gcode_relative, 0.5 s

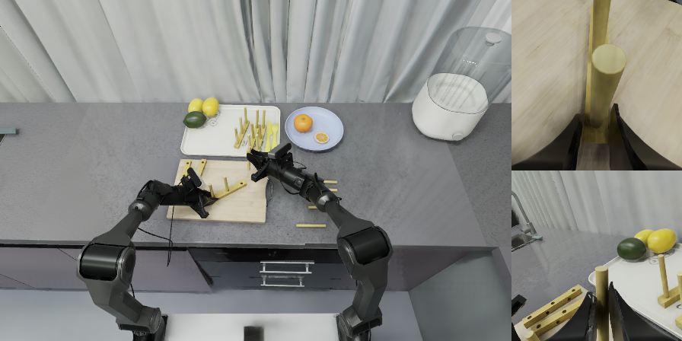R 443 -6 159, 60 79 -11, 75 -61 -25, 8. L 363 131 34, 35 -58 -73, -86 -51 0, 18. Camera -137 -38 942, 56 2 -83, 0 -100 -3

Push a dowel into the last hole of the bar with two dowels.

T1 G91 G1 X0.1 Y8.0 Z-32.8 A0.0 B1.5 C-0.5 S0.0
T2 G91 G1 X0.0 Y0.0 Z0.0 A0.0 B0.0 C0.0 S0.0
